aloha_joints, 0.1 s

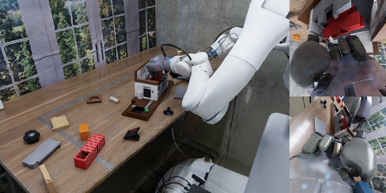R joints -74 -43 7 -119 77 -50 -1, 443 -143 119, 18 98 8, -16 -5 99, 68, tips -78 -121 231, -78 -203 231, -38 -144 129, -10 -143 128, 2 -156 117. L joints 37 32 63 -123 35 56 3, 504 -60 106, 23 -47 -85, 95 30 9, 8, tips -57 155 217, -58 171 219, -30 148 125, -9 148 127, 6 160 114. Camera -58 863 550, 51 -71 -48, -81 -58 0
[0.647, 0.564, 1.107, -2.153, 0.603, 0.969, 0.053, 0.08, -0.057, 0.155, 0.217, -0.058, 0.171, 0.219, -0.030, 0.148, 0.125, -0.009, 0.148, 0.127, 0.006, 0.160, 0.114, -1.289, -0.745, 0.122, -2.072, 1.350, -0.871, -0.023, 0.72, -0.078, -0.121, 0.231, -0.078, -0.203, 0.231, -0.038, -0.144, 0.129, -0.010, -0.143, 0.128, 0.002, -0.156, 0.117]

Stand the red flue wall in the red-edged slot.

[0.645, 0.565, 1.107, -2.152, 0.600, 0.969, 0.047, 0.00, -0.057, 0.155, 0.218, -0.058, 0.171, 0.219, -0.030, 0.148, 0.125, -0.009, 0.148, 0.127, 0.006, 0.160, 0.114, -1.289, -0.745, 0.122, -2.072, 1.350, -0.871, -0.023, 0.74, -0.078, -0.122, 0.231, -0.078, -0.203, 0.231, -0.038, -0.144, 0.129, -0.010, -0.143, 0.128, 0.002, -0.156, 0.117]
